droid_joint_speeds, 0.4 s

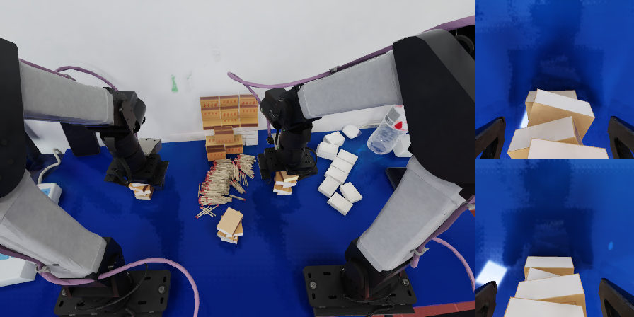R joints 24 98 52 -45 0 18, 248 -121 28, 0 -1 -100, 9 -100 1, 78. L joints -1 92 45 -43 0 6, 238 225 25, 0 0 -100, -13 -99 0, 78. Camera -86 7 546, 61 -2 -79, -3 -100 1

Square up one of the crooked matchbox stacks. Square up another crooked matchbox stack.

[0.00, 0.00, 0.00, -0.01, 0.00, 0.02, 0.25, 0.00, 0.01, 0.01, -0.01, -0.01, 0.00, 0.25]
